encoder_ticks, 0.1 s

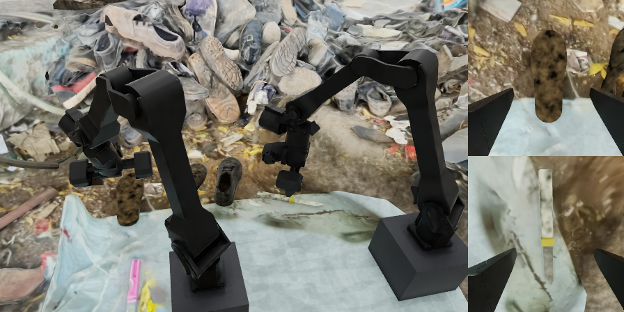R joints 39 118 67 -39 0 -24, 268 -27 68, 0 0 -100, 89 -46 0, 86. L joints 39 102 52 -21 16 35, 310 427 120, 43 -2 -90, 1 -100 2, 86. Camera -357 253 721, 75 -14 -64, -19 -98 0
2488,3392,2805,1609,2053,1780,86,2489,3209,2645,1815,2235,2449,86

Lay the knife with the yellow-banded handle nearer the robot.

2505,3415,2804,1612,2055,1767,86,2489,3209,2645,1815,2235,2449,86
